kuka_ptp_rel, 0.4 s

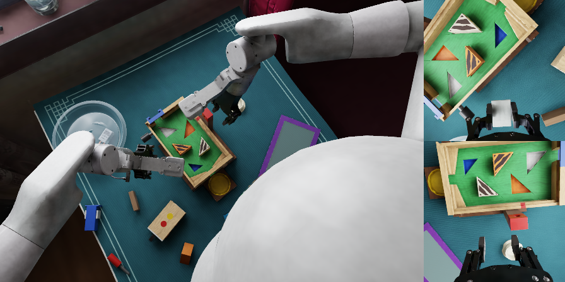R joints 83 50 -99 -110 29 47 53, 347 -109 172, -3 26 -97, 100 9 -1, 39. L joints -75 51 101 -107 -4 13 -55, 343 119 120, 0 -30 -95, -79 58 -19, 27. Camera 124 56 916, 22 -14 -97, -52 -86 0

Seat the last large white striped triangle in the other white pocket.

R: PTP_REL {A1 -0.86, A2 -1.38, A3 1.71, A4 1.40, A5 3.15, A6 2.94, A7 -0.38}
R: GRIP(38.5)
L: PTP_REL {A1 3.65, A2 2.03, A3 -4.10, A4 4.57, A5 -12.81, A6 -1.79, A7 1.27}
L: GRIP(15.7)
